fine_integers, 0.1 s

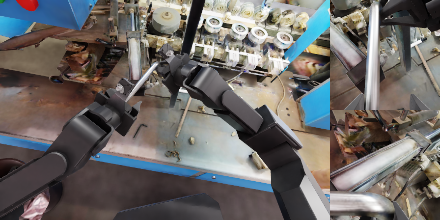R 576 2 342, 73 51 -45, 66 -70 28, 15. L 470 93 350, 68 -55 -48, -69 -70 -18, 41. Camera 230 88 766, 42 -16 -89, -18 -98 9
57629,165,34187,-22787,-11418,-15595,1515,47043,9297,34970,22680,-10820,14491,4132

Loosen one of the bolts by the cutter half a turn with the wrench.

57600,80,34605,-22674,-11381,-15734,0,47643,10211,34797,22400,-9769,13170,4208
